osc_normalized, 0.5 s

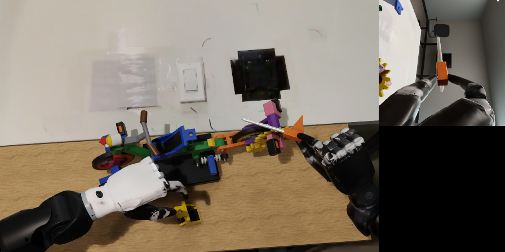R 392 -209 323, 75 66 -6, 5 3 100, 14, tips 14 92 167, 13 125 187, 6 91 124, -8 97 116, -31 110 118. L 316 14 236, -24 -71 -67, 53 -67 52, 30, tips -12 95 163, -12 148 170, -3 110 116, 11 112 111, 35 114 109. Camera 139 15 1118, 35 -4 -94, -12 -99 0

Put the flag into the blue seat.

[-0.080, 0.338, -0.033, -0.305, -0.467, -0.012, 1.00, 0.000, 0.000, 0.000, 0.000, 0.000, 0.000, 0.000, 0.000, 0.000, 0.000, 0.000, 0.000, 0.000, 0.000, 0.000, 0.007, 0.048, 0.066, -0.336, 0.438, 0.088, 0.22, 0.000, 0.000, 0.000, 0.000, 0.000, 0.000, 0.000, 0.000, 0.000, 0.000, 0.000, 0.000, 0.000, 0.000, 0.000]
